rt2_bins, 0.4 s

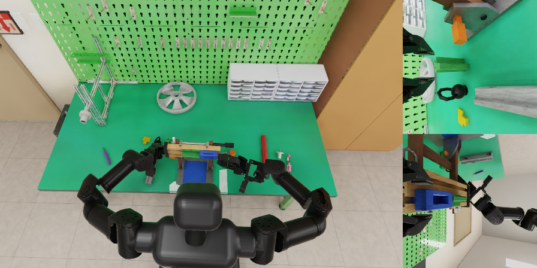R 435 -95 272, 29 96 0, 0 0 100, 53. L 579 236 132, 68 -16 -71, 24 97 0, 40. Camera -151 -29 1428, 54 2 -84, 4 -100 0

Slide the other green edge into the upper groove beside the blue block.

0 128 128 128 128 128 128 129 150 124 107 129 130 128 159
